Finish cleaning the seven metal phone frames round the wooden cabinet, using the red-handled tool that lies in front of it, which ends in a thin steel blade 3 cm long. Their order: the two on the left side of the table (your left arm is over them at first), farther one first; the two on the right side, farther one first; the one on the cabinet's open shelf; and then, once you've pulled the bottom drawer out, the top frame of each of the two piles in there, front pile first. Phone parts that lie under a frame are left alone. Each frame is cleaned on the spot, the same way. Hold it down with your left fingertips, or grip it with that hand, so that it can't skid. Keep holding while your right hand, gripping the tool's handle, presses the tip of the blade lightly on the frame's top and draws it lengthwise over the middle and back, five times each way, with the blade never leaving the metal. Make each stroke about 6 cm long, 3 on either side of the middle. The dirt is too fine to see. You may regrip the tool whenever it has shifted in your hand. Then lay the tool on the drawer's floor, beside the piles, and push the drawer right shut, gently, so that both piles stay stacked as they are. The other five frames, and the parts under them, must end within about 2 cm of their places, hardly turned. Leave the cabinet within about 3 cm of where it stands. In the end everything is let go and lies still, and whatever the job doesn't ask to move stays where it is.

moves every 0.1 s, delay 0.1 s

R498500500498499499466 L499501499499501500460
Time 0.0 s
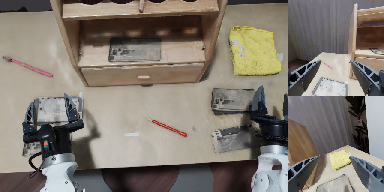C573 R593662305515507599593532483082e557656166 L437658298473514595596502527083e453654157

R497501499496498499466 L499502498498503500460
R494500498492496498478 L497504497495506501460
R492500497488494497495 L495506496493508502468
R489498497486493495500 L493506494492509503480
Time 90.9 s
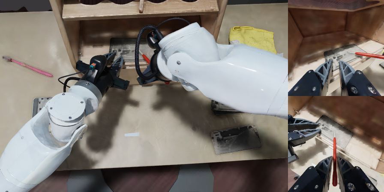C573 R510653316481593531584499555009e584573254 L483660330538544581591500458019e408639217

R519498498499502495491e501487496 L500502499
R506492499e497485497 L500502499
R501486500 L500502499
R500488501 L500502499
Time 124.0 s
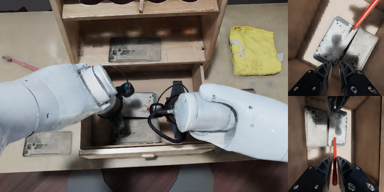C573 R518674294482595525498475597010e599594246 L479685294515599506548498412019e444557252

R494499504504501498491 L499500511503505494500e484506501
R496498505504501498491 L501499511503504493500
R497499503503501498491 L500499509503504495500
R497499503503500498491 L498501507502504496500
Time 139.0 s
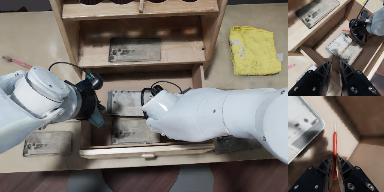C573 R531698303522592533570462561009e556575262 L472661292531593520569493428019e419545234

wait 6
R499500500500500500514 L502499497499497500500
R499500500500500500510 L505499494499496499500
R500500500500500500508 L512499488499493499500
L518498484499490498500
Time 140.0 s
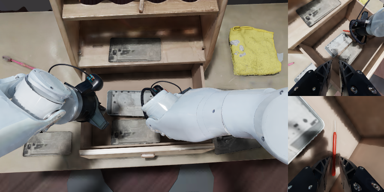C573 R531698304522592533569461561019e556575262 L473661291530593521573492432019e420544234

R500496500 L523497478498489498500
R500492500 L524498475498487498500
R500483500 L526498474498487498500
R501475499 L525498473497487498500
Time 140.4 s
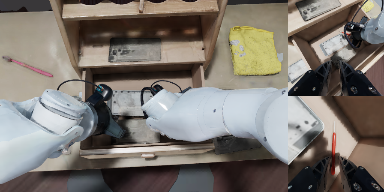C573 R531696304522592533569462561019e557573261 L481660283528593525585488448019e421542233

R502467500500500502500 L524497476498488498500e503501503
R502463499500500503500 L523497477498489498500e500505505
R502473499 L517499482498493498500
R502473498500499504500e525484489 L516499484499493498500
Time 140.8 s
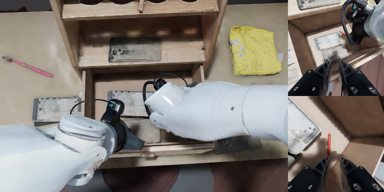C573 R531684303520592533570463561019e562564258 L490659275526593527592484465019e423542234

R505468495499498506500e534482484 L517499484499490498500
R505467498500499507500 L517499482498492498500e495515511
R507468496500498508500 L518499481498492499500e492521515
R511466495500498509500 L522499478497489497500
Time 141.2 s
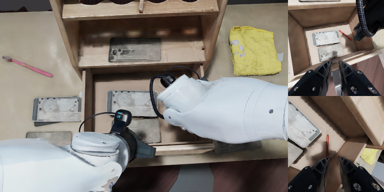C573 R533673302512594532571469563019e572558253 L495659269524593529596482478019e423545237

R511474496500499506500 L519498482498493498500
R515478495500499507500 L518499482499492498500e493535521
R520479492500497510500 L522499479498488497500e495548527
R527478492500498512500e553505460 L524505475498489495500
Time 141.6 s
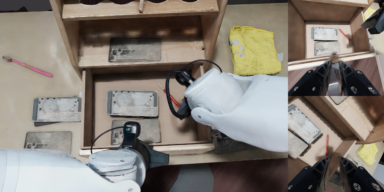C573 R538663300500595532572478566019e586553243 L502658263521593532598480494019e422555244

R527481490499498512500 L521510481500491495500
R525483491500499511500 L511517487502495496500e508532516
R521485493500499509500 L506519494503498496500e499538513
R517488494500499507500 L503520493501498496500
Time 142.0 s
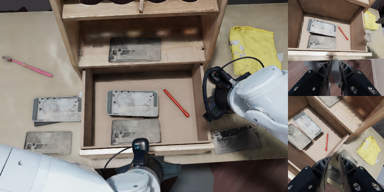C573 R548655297484594531572490569019e604557228 L508663258523590537596474505019e425568251

R514490496500499506500 L502517496501499497500
R511492496500499505500e508499483 L501514497501500498500e498523504
R509494498500500504500e503495487 L501511499502500499500e496523503
R510495499500500502500 L501509498
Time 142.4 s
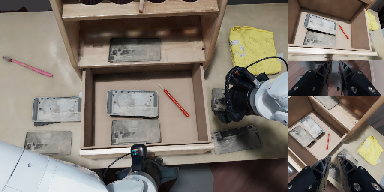C573 R553652295476593529571496570019e611559220 L509669257525588539595471505019e425577254

R508495499500500503500 L502508498501500498500
R505496499 L501506500
R505496499500500502500e500495494 L501506498
R506496499e499494494 L502506499501500499500
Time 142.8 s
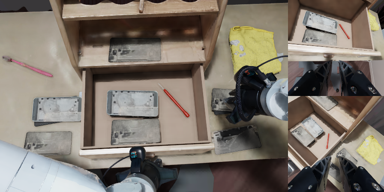C573 R555650295473592529571499571019e612559216 L509672256526588541595469506019e424581254

R507496500500500501500 L501507500
R503498500 L501504500e498508500
L502501501e498507500
L502500501
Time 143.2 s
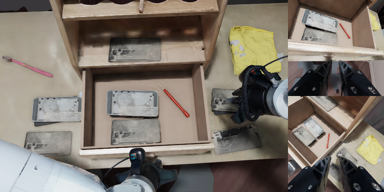C573 R557649295471591529570500571019e612558215 L509674256526587541595469506019e425582255

L502499501
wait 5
L500500502
L500500504501500499500
L500500507
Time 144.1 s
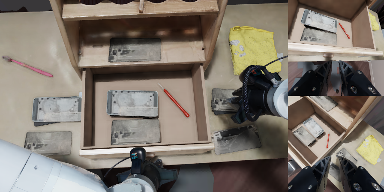C573 R557649295471591529571500571019e612558215 L509673257527587542595468505019e424583255

L499501507
L499501510
L499501511
L499500516
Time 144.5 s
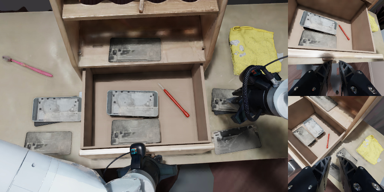C573 R557649295471591529571500571019e612558215 L509674260527587542595468505019e423583254

L499499519501499499500
L499498526e488505495
L498498533503498498500e487507495
L498498538503498497500
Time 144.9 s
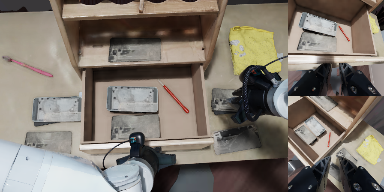C573 R557649295471591529571500571019e612558215 L509674267528586542594467505019e420584253

L498499538503498498500
L498499539503498498500
L498499539502498498500
L497499539502498498500
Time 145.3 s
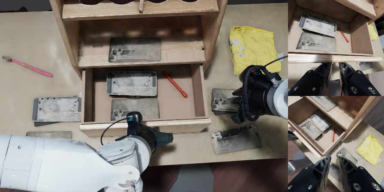C573 R557649295471591529571500571019e612558215 L508674281530584545593464504019e417585251

L497498539503498498500e495510498
L497498539503498498500e496512498
L497498539502497498500
L497498540502498498500
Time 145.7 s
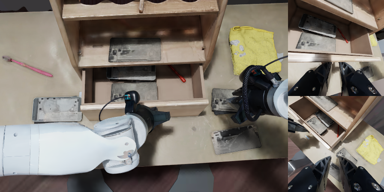C573 R557649295471591529571500571019e612558215 L507674294532582547592462504019e416588251

L497498540503498498500
L497498539503498498500
L497499535502498498500e503510501
L497499524e501509500
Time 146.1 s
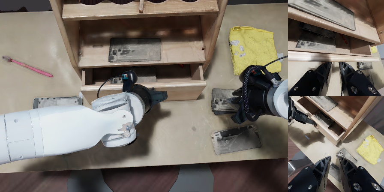C573 R557649295471591529571500571019e612558215 L507674308533580550591459504019e417589251

L498499520
L499499519501499499500
L499498518
L498498514
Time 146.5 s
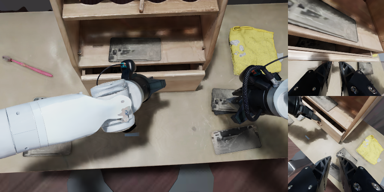C573 R557649295471591529571500571019e612558215 L506674316534579551591458505019e418592252

L499498512
L499498509
L499498508
L499499508
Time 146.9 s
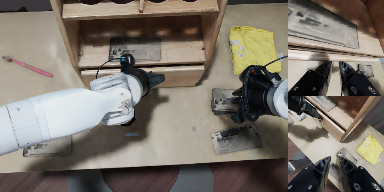C573 R557649295471591529571500571019e612558215 L506674319534579551591458505019e419592252

L499499509
L499499509
L499499508
L499499507e500505500
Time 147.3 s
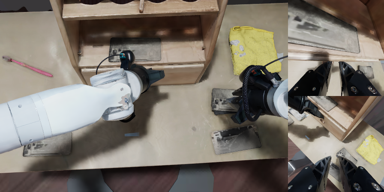C573 R557649295471591529571500571019e612558215 L506674322534579551591458505019e420592253

L499499506e499505499
L499499505
L499498504
L499498503
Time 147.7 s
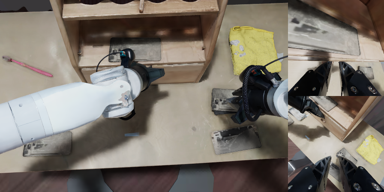C573 R557649295471591529571500571019e612558215 L506674323534579551591458505019e420593253

L498498503
L498498503
L499498503
L499498503
L499498503
L499498503
L499498503
L499498503
L499498503
L499498503
L499498503
R500500500500500500531 L499498499501499500531
R500500500500500500531 L499498496501499500531
R500500500500500500520 L498497488501500500520
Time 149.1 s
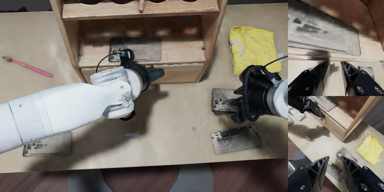C573 R557649295471591529571500571038e612558215 L505674323533579552591458506038e420593253

L497497481
Re496492500 L496497474
Re495491500 L495497474
L495497478
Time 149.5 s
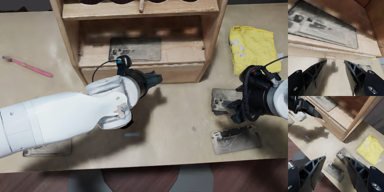C573 R557649295471591529571500571050e612557215 L503671317533578553590458506050e416592251

L498500485e491503495
L498500488e492504495
L498499487
L498498488
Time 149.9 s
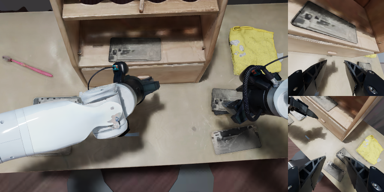C573 R557649295471591529571500571050e611556215 L501670312533578553591458506050e412592248

L498498489
Re496493500 L498498490
Re496493500 L498499490
L498499490
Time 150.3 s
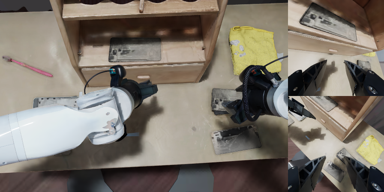C573 R557649295471591529571500571050e611555215 L500669310533578553591458506050e410592247

L498500492
L500501494
L501503495
L501503495
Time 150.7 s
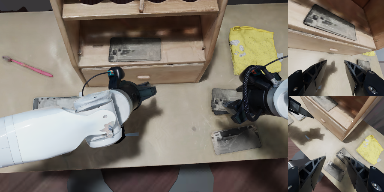C573 R557649295471591529571500571050e610555215 L499668309533578553590458506050e409591246

L501503495
L501503495
L501502497
L500501498
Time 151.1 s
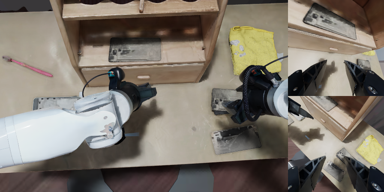C573 R557649295471591529571500571050e610555215 L499668308533578553591458506050e409591246

hold
hold
hold
hold
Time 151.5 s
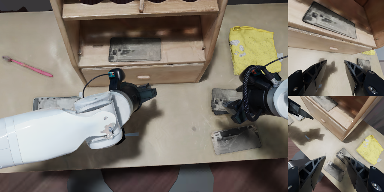C573 R557649295471591529571500571050e610555215 L500668307533579552591458505050e409591246

hold
hold
hold
hold
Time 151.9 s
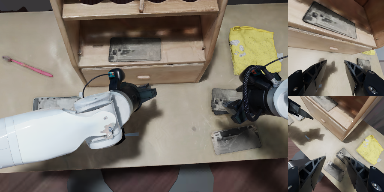C573 R557649295471591529571500571050e610555215 L500668307533579552591458505050e409591246

hold
hold
hold
hold
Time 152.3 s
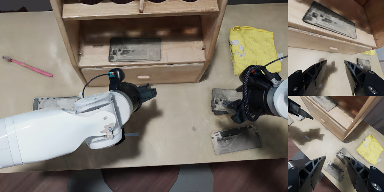C573 R557649295471591529571500571050e610555215 L500668307533579552591458505050e409591246

hold
hold
hold
hold
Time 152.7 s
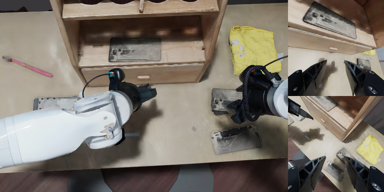C573 R557649295471591529571500571050e610555215 L500668307533579552591458505050e409591246

done
